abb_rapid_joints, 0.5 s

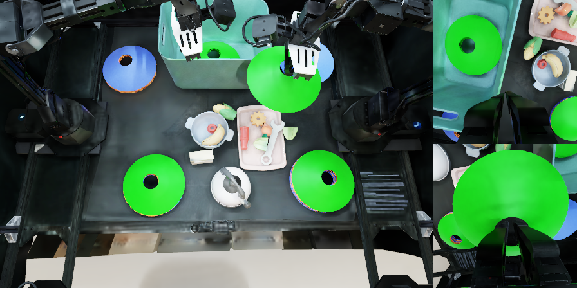R joints -9 -13 5 0 91 -2, 39 -163 272, 2 12 -99, 99 -10 0, 6. L joints 17 8 -12 -1 87 4, 117 71 236, 3 -11 -99, -98 -21 -1, 0. Camera -318 18 814, 31 -1 -95, -1 -100 1
T_ROB_R: MoveAbsJ [-9.0,-13.4,4.7,0.2,90.9,-2.0], vmax, fine, tool0;
T_ROB_R: g_MoveTo 5.8;
T_ROB_L: MoveAbsJ [17.2,7.9,-11.9,-1.2,87.1,3.7], vmax, fine, tool0;
T_ROB_L: g_MoveTo 0.0;

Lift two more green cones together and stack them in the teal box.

T_ROB_R: g_MoveTo 44.5;
T_ROB_L: MoveAbsJ [9.5,-1.2,-1.0,-2.0,84.7,6.2], vmax, fine, tool0;
